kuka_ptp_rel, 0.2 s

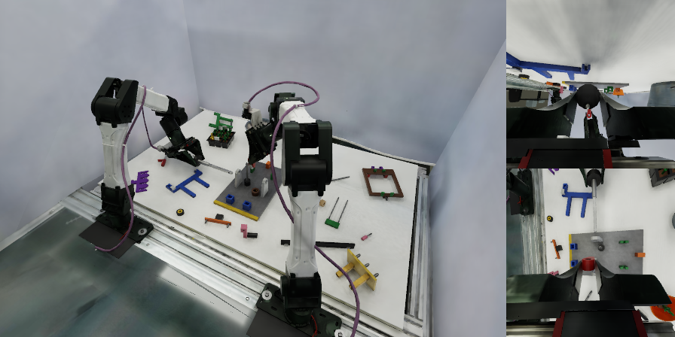R joints 29 115 103 -57 -45 -46, 331 -2 159, -12 74 -66, 98 -2 -20, 25. L joints 10 113 77 -62 28 -78, 333 251 59, -4 -49 -87, 100 -1 -5, 46. Camera -290 -340 692, 68 37 -63, 47 -88 -1

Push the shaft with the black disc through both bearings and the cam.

R: PTP_REL {A1 0.10, A2 1.39, A3 -0.96, A4 1.71, A5 0.36, A6 0.40}
R: GRIP(0.0)
L: PTP_REL {A1 0.12, A2 0.03, A3 -0.07, A4 -0.01, A5 0.04, A6 0.10}
L: GRIP(0.9)
